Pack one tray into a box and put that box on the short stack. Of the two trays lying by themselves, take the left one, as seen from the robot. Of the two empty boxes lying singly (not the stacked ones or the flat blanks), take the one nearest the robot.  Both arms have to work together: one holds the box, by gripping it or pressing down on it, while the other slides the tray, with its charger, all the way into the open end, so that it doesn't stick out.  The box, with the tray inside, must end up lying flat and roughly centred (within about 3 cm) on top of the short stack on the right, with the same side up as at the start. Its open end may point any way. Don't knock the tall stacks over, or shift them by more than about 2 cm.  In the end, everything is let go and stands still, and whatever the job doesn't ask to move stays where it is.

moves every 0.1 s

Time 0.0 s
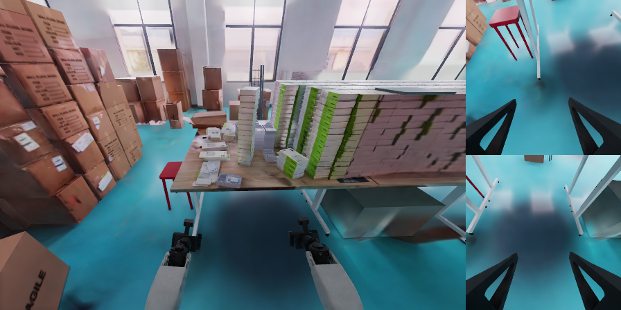C531 R588686365506561579599489501090e580655214 L445688362492564577599514499089e453655211 E500533

B500500499 E501603
R499500498 L498500500 E500602
R499500498 E500557
R499501498 L498499500 E500510
R499501498
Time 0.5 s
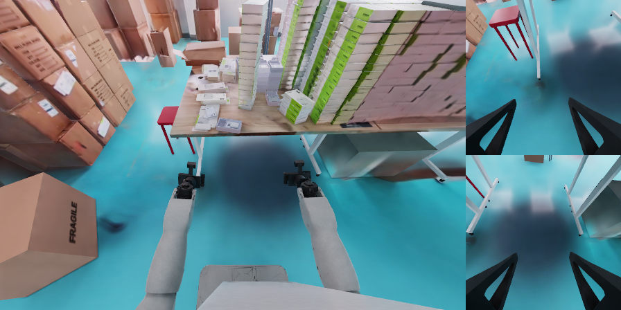C552 R587686360506561579599489500090e579654209 L445688357492564577599514499089e452653207 E500552

R499494498e500493499 L499493500e500493500
R499487499e500486499 L499486500e500486500
R500480500e500480500 L500479501e500480501
R500477500e500478500 L500477501e500478501
R500477499e500477499 L499477500e500477500
R500477499e500477499 L499477500e500477500
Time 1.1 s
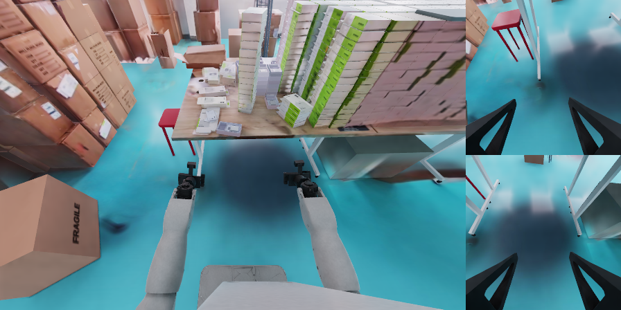C552 R586679359506561579599489500090e577648208 L443682356492564577599514499089e451648206 E500552

R500477500e500477500 L499477500e500477500
R500477500e500477500 L499477500e500477500
R500477500e500477500 L499477500e499477500
R500477500e500477500 L500477500e499477500
R500477500e500477500 L500477500e500477500
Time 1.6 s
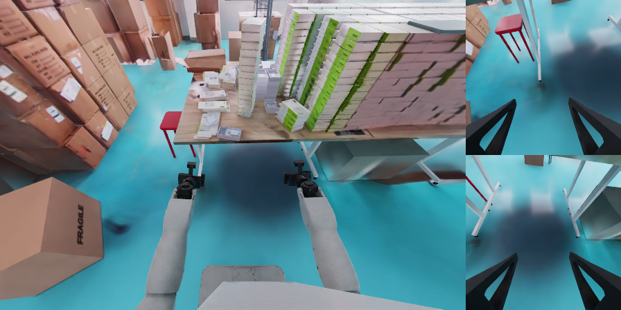C552 R589682358507561579599489499090e579651207 L446684357493564577599514498089e452651206 E500552

R500477500e500477500 L500477500e500477500
R500477500e500477500 L500477500e500477500
R500478499e500477499 L499477500e500477500
R500477499e500477499 L500477500e500477500
R500477500e500477500 L500477500e500477500
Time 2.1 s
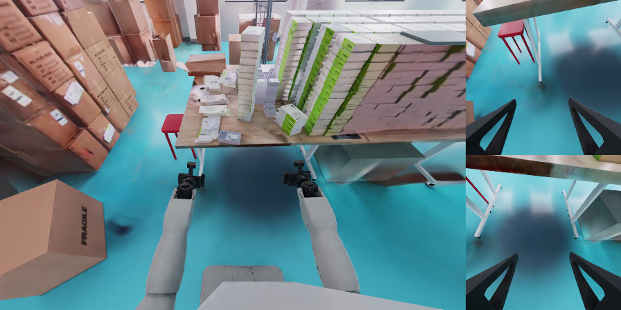C552 R584687365506561579599489501090e576656213 L441689360491564577599514500089e449655210 E500552

R500477500e500477500 L500477500e500477500
R500477500e500477500 L500477500e500477500
R500477500e500477500 L500477500e500477500
R500477500e500477500 L500477500e500477500
R500477500e500477500 L500477501e500477501
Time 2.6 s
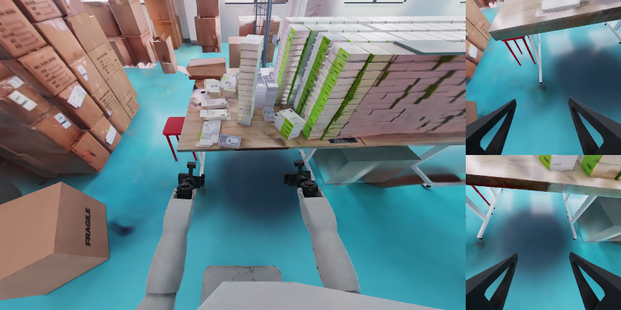C551 R587681364507561579599489500090e578649213 L444683362492564577599514498089e451649212 E500552

R500477500e500477500 L500477500e500477501
R500477500e500477500 L500476500e500477500
R500477500e500477500 L500477500e500477500
R500477500e500477500 L500477501e500477500
R500477500e500477500 L500477500e500477500
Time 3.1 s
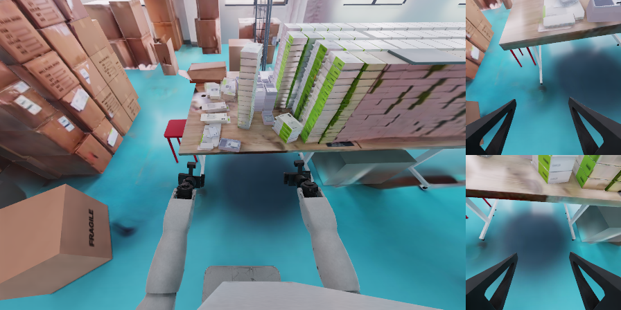C552 R587683362506561579599489501090e578652211 L444685359492564577599514499089e452652209 E500552

R500477500e500477500 L500477500e500477500
R500477500e500477500 L500477500e500477500
R500477500e500477500 L500477500e500477500
R500477500e500477500 L500477500e500477500
R500477500e500477500 L500477500e500477500
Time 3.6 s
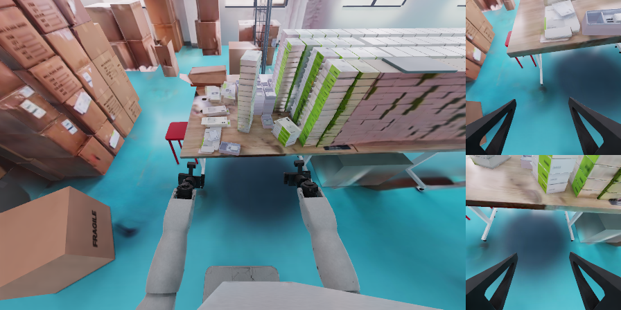C552 R587685361507561579599489499090e576654210 L444687360493564577599514498089e450653209 E500552

R500477500e500477500 L500477500e500477500
R500477500e500477500 L500477500e500477500
R500481500e500481500 L500481500e500481500
R500488500e500488500 L500487500e500488500
R500495500e500493500 L500494500e500493500
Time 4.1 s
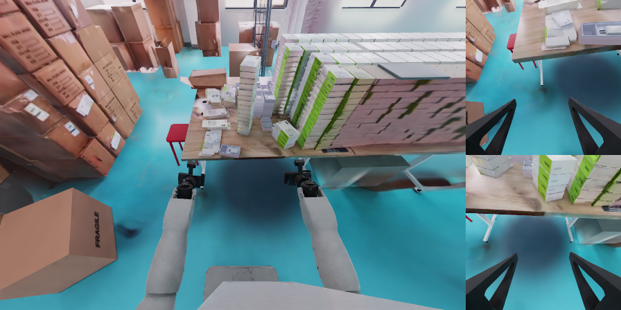C551 R588682364506560579599489501090e580652212 L445684360492563577599514499089e453652210 E500552

R500498500e500495500 L500498500e500494500
Re500495500 Le500495500
Re499495500 Le500495500
L500498500
L500498500
L500498500
L500498500
hold
L499498500
L499498500
hold
L500498500
R500498500
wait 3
R486494506500495500500 L507498495500505499500
R473491512501491499500 L515498490500509499500
R466488517501489498500 L518499487500512499500
